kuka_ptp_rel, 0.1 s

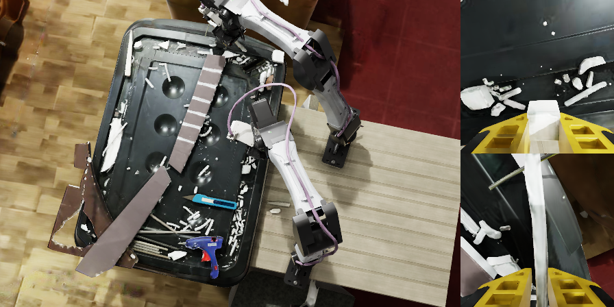R joints -21 129 117 -73 0 2, 429 -359 50, 8 -4 -100, -38 -92 0, 12. L joints -50 105 81 -61 -8 -48, 244 -69 45, 16 2 -99, -3 -100 -2, 20. Camera 264 114 1259, 4 -11 -99, -95 -32 0

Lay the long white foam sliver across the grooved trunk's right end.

R: PTP_REL {A1 0.03, A2 0.04, A3 0.06, A4 -0.02, A5 0.00, A6 0.03}
R: GRIP(8.4)
L: PTP_REL {A1 0.00, A2 -0.04, A3 0.05, A4 -0.02, A5 0.00, A6 0.00}
L: GRIP(16.3)
